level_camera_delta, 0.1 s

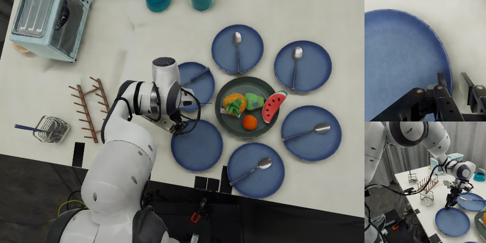R -170 898 73, -6 84 -55, -84 25 48, 23. Camera 926, -15 98 12, 99 15 0

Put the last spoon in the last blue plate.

R500495500500500500499
